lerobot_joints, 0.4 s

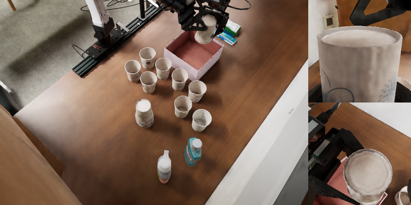R joints 14 83 80 -37 -23 -17, 385 -87 311, 57 55 -61, 68 -73 -2, 92. L joints -23 111 63 47 53 1, 406 -71 250, 24 -97 -1, -97 -24 2, 66. Camera 665 -661 871, -30 35 -89, 76 65 0
{"right_j1.pos": 14.1, "right_j2.pos": 82.9, "right_j3.pos": 79.8, "right_j4.pos": -36.9, "right_j5.pos": -23.4, "right_j6.pos": -17.2, "right_grip.pos": 96, "left_j1.pos": -23.1, "left_j2.pos": 111.1, "left_j3.pos": 62.5, "left_j4.pos": 46.7, "left_j5.pos": 53.1, "left_j6.pos": 0.8, "left_grip.pos": 70}

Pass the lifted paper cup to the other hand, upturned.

{"right_j1.pos": 15.5, "right_j2.pos": 67.2, "right_j3.pos": 60.2, "right_j4.pos": -19.6, "right_j5.pos": -16.6, "right_j6.pos": -10.3, "right_grip.pos": 97, "left_j1.pos": -23.0, "left_j2.pos": 111.1, "left_j3.pos": 62.6, "left_j4.pos": 46.5, "left_j5.pos": 53.5, "left_j6.pos": -21.5, "left_grip.pos": 64}
